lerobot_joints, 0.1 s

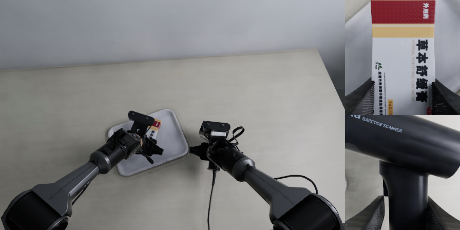R joints 39 98 -51 -19 36 55, 306 -180 66, 30 -8 -95, -17 -98 2, 44. L joints -40 110 -72 7 37 -20, 348 56 76, 33 -13 -93, -39 -92 -2, 54. Camera 50 -32 918, 43 -2 -90, -5 -100 -1
{"right_j1.pos": 38.5, "right_j2.pos": 98.0, "right_j3.pos": -51.4, "right_j4.pos": -18.8, "right_j5.pos": 36.1, "right_j6.pos": 54.6, "right_grip.pos": 45, "left_j1.pos": -40.4, "left_j2.pos": 109.9, "left_j3.pos": -72.0, "left_j4.pos": 6.5, "left_j5.pos": 37.2, "left_j6.pos": -20.1, "left_grip.pos": 54}

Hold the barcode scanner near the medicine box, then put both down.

{"right_j1.pos": 41.4, "right_j2.pos": 97.6, "right_j3.pos": -55.2, "right_j4.pos": -15.4, "right_j5.pos": 36.4, "right_j6.pos": 43.0, "right_grip.pos": 41, "left_j1.pos": -40.4, "left_j2.pos": 109.9, "left_j3.pos": -72.0, "left_j4.pos": 6.5, "left_j5.pos": 37.2, "left_j6.pos": -20.1, "left_grip.pos": 51}
